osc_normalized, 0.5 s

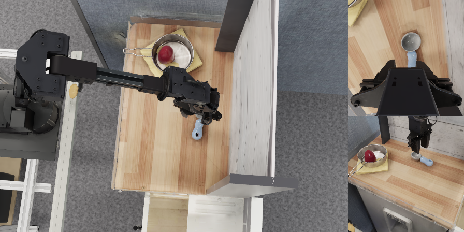R 355 14 72, 0 -1 -100, 97 -26 0, 34. Camera 325 -188 959, -2 22 -98, 100 8 0

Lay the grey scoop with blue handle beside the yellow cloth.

[0.019, -0.024, -0.122, -0.005, 0.008, 0.137, -0.22]
